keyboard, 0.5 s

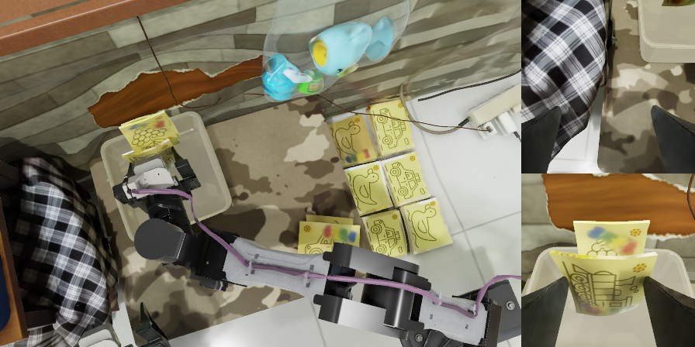R -185 833 206, -36 12 93, 93 -2 36, 72. L -231 827 -60, -36 35 87, 92 0 39, 87. Camera 948, 0 98 21, 100 0 0

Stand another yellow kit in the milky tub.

R> a6 f7 w17 x3
